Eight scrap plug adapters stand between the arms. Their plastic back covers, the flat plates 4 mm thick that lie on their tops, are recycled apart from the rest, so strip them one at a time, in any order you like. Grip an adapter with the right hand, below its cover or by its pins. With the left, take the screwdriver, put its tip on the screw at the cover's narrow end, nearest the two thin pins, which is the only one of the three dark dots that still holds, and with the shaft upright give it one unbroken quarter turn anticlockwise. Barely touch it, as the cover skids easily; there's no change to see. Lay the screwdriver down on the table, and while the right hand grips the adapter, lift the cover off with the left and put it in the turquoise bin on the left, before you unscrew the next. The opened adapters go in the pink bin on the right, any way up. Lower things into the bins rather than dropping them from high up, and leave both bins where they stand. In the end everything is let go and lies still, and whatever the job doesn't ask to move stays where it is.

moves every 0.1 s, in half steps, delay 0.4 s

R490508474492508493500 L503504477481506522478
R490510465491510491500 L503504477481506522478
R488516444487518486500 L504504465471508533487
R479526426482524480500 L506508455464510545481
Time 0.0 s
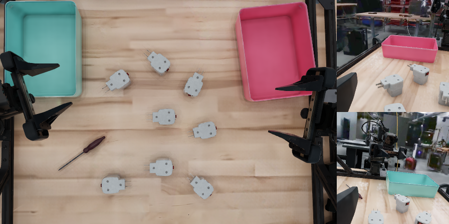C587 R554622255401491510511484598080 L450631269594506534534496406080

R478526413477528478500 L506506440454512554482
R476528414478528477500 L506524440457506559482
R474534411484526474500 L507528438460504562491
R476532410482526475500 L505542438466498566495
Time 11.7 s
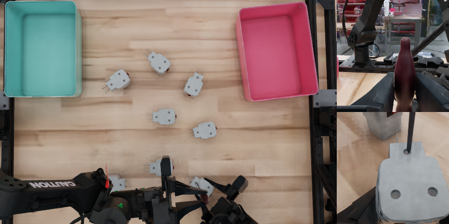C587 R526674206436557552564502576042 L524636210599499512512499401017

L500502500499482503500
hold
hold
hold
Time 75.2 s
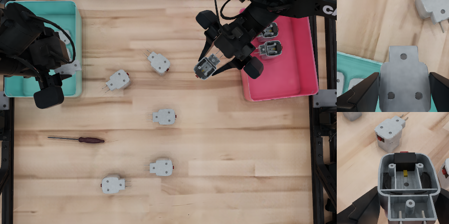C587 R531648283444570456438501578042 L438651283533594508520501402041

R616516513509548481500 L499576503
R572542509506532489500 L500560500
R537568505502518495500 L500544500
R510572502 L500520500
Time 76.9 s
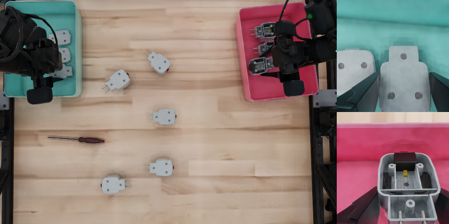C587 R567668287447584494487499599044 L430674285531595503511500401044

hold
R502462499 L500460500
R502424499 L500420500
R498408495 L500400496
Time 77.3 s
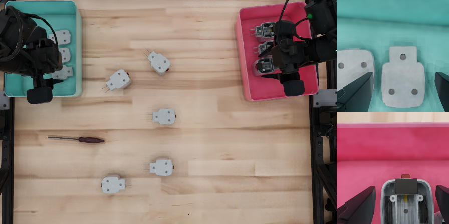C587 R567668287447584494487499599051 L430674285531595503511500401052

R495414489 L501404493
R474436463501502506500 L515430465501504506500
R454458438499504512500 L526456437499508512500
R432480410497504517507 L539486407499510518494
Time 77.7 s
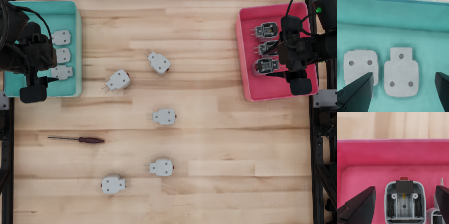C587 R567659287447585493487500599051 L430664284531595503511500401052

R426490400497506517507 L548498392498510519494
R421494393498506519508 L550506383498512521490
R421494395498508519505 L549504385498512521493
R421494395498508519507 L549506385499512522492
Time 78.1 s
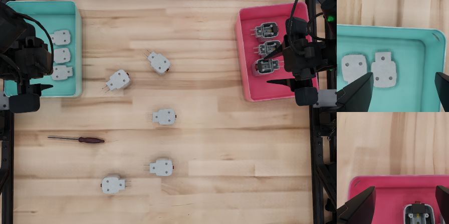C587 R561647278442581494488499599051 L434651276526597502507500400051

R421494395496508520505 L549506385498512521495
R421494395498508519506 L538520410500510515495
R421492395497506517500 L526532437501506511500
R422494397497506517507 L514548472501504506500
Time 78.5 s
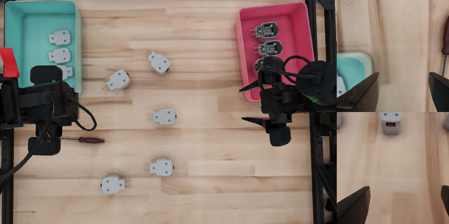C587 R545646257432573496492499600061 L443652253511599499498500400040

R423494399498506519505 L508556490
R436510417498506514505 L502538499
R446524439499506512500 L500512500
R460546465499504507500
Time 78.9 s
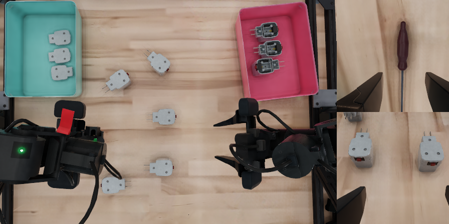C587 R527645233423563498497500600069 L450658236500600499492499400035

R470556478
R478568495
R481572498
R489544501
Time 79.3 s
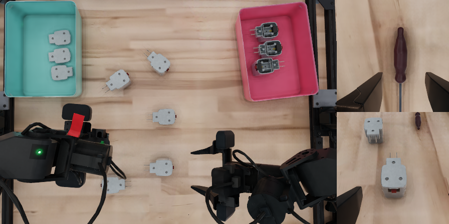C587 R515650220417556500500500600074 L450663236500600499492499400035

R497514499
hold
hold
R486516498500498500500 L502524499
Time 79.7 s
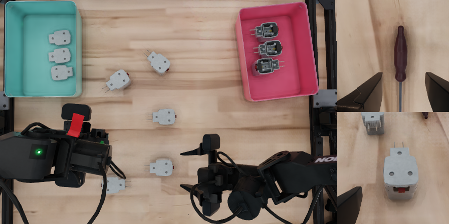C587 R512661219417556500501501600074 L450663236500600499492499400035

R473536499500496500500 L502548499500498500500
R466540498500496500494 L500558500
R466536498500496500494 L500552500
R468530497502498499491 L501540502
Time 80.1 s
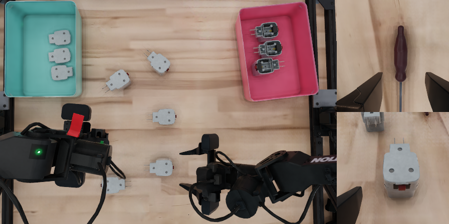C587 R511663219418557500501500600074 L450664237500600499492499400035

R471526498502498499495 L500530500
R472522497500500500494 L500522500
R472518497 L500516500
R482512499500500500488 L500508500500500500494
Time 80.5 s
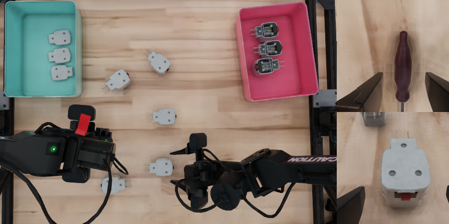C587 R505670219418557498498500600068 L450674237500600499492499400035

R493504499500498500488 L500504500500500500494
R500502500500500500488 L500502500498500501488
R502500499500500500488 L500500500498498501488
R500502500500500500488 L500500500500498500488
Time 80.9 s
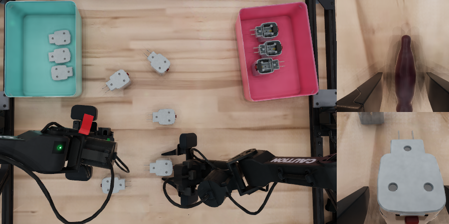C587 R500674219418557498498500600060 L450678237500600499492500400034

R500500500500500500488 L497502499500500500488
R500500500500500500488 L497502499501500502490
R500500500500500500494 L498500501501500502491
R500500500500500500494 L500500500500500500494
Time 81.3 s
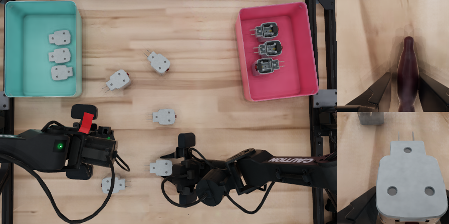C587 R500675219418557498498500600043 L450678237500600500493500400020

R500500500500500500494 L500500500500500500494
R500500500500500500504 L498500501500500500504
hold
hold
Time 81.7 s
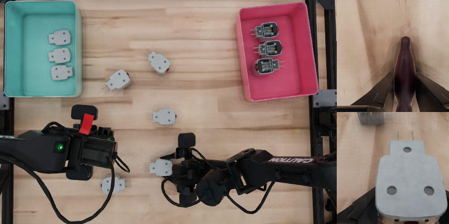C587 R500675219418557498498500600042 L450678237500600500493500400016

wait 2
L500466500
L500432500
L509414496496504491500
L513416494495510485500
L534418487489518466500
L545418484485526452500
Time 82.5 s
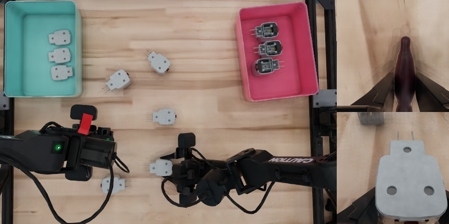C587 R500675219418557498498500600042 L450674237500600500493500400016

L552420479481530445500
L554420478480532441500
L554420478480532441500
L553422476480532441500
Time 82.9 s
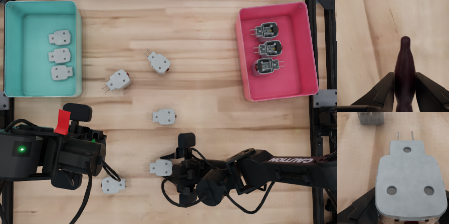C587 R500675219418557498498500600042 L454658235515599493484496401016

L555426475478532442500
L555432475477534445500
L556442474472534449500
L556450474469534452500
